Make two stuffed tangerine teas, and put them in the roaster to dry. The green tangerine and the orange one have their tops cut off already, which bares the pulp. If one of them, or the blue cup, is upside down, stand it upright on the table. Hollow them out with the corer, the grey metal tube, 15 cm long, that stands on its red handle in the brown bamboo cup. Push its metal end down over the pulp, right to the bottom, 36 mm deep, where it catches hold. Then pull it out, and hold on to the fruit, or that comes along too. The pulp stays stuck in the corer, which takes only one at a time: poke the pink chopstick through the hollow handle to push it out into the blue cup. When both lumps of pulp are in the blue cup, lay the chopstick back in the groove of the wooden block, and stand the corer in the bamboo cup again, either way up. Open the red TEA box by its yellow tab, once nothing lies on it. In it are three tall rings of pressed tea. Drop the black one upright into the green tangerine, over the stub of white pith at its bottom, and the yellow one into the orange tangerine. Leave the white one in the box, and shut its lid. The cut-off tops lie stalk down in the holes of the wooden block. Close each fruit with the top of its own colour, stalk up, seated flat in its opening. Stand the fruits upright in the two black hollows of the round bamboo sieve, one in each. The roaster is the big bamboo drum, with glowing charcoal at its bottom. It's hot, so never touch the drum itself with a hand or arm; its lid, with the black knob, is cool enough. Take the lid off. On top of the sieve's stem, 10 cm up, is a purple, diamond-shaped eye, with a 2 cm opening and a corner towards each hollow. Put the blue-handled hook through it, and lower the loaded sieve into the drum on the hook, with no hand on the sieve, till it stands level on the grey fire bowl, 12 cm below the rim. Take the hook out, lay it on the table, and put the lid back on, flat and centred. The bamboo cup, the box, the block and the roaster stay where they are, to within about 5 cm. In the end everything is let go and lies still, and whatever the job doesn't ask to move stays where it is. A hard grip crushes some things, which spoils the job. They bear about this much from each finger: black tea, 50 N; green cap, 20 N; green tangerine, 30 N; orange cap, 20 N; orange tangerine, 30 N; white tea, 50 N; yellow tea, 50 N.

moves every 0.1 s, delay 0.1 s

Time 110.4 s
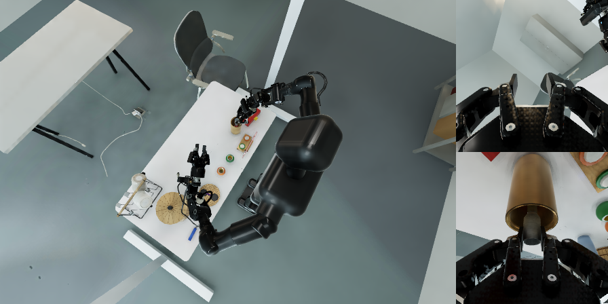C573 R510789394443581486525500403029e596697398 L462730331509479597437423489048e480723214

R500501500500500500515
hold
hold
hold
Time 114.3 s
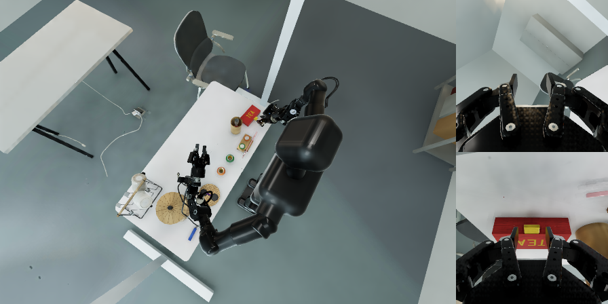C573 R555811410454581536438500422045e611703396 L462730331509479597437423489048e480724214

hold
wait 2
R495505503
R491508506
R491507505
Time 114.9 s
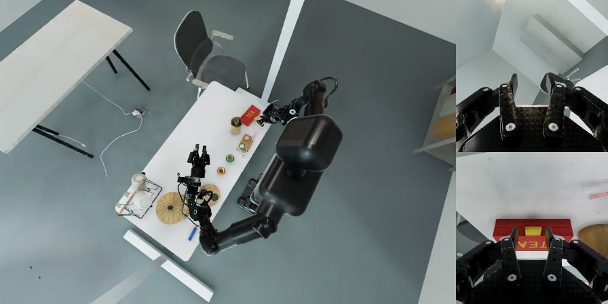C573 R554813411455581537437500422045e611704396 L462730331509479597437423489048e480724214

R492506505
R493506504
R493505504
R493504503
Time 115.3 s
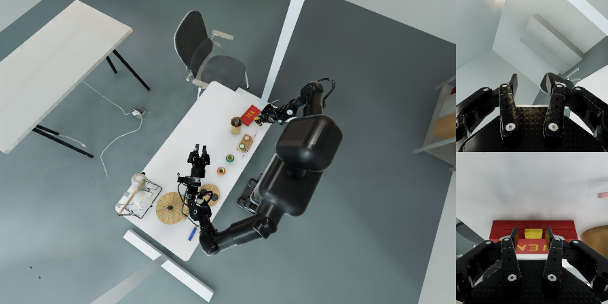C573 R552816413455581536437500422045e608707396 L462730331509479597437423489048e480724214

R494504503
R495505502
R496504502
R497502501
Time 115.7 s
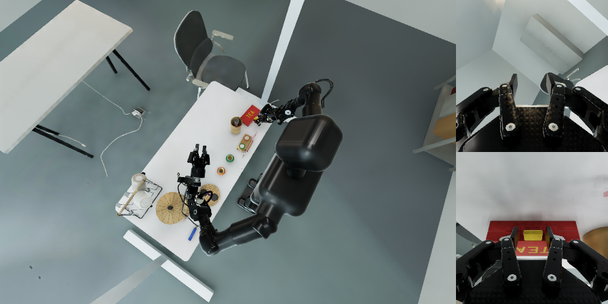C573 R550818415455581537437500422045e607709396 L462730331509479597437423489048e480724214

R499501500500500500495
R499500500500500500495
R499500500500500500495
R499499500500500500495
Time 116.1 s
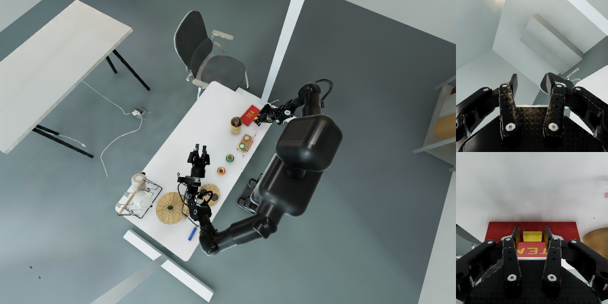C573 R550818415455581536437500422041e606709396 L462730331509479597437423489048e480724214

R499499500500500500495
R499499500500500501495
R500499501500500501495
R501500500500500500495
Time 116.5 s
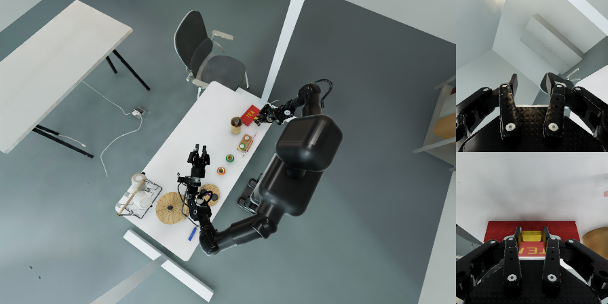C573 R550818415454581536437500422035e606709396 L462730331509479597437423489048e480724214

R501500500500500500495
R500500500500500500495
R500500500500500500495
R500500500500500500495
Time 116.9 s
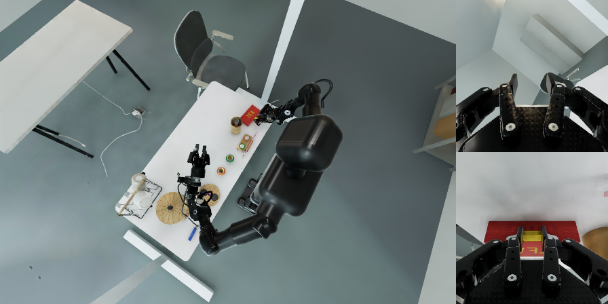C573 R550818415454581536437500422029e607709396 L462730331509479597437423489048e480724214

R500500500500500500495
R500500500500500500495
R500500500500500500507
hold
